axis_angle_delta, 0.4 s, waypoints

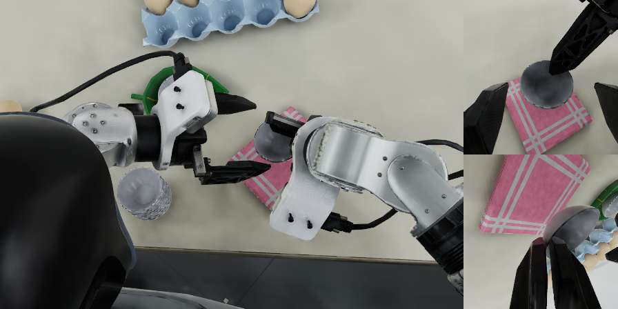R 264 -75 68, 40 41 -82, 14 85 50, 4. L 257 -29 101, 27 -82 -51, -95 -32 2, 72. Camera -17 -195 727, 36 27 -89, 12 -96 -24

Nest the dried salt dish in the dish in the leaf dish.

right position: -0.1 0.2 1.2; rotation: 0.99 0.07 0.08 0.5; gripper: 0.0
left position: 1.0 -2.1 -1.9; rotation: 0.44 -0.76 0.48 0.9; gripper: 7.2
